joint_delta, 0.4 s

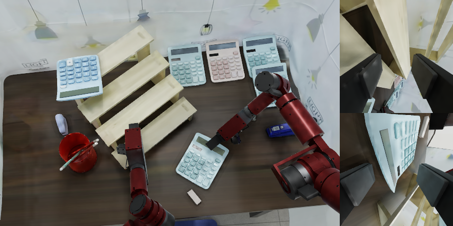R joints -53 103 -108 44 51 -91 -22, 397 -138 48, -38 67 -64, -49 45 75, 62. L joints -66 -122 154 -91 85 71 -147, 410 116 140, 85 7 -53, 52 4 85, 43. Camera 60 31 1222, 35 -2 -93, -6 -100 0

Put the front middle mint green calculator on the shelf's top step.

R473515504534477497515493 L500500500500500500500499
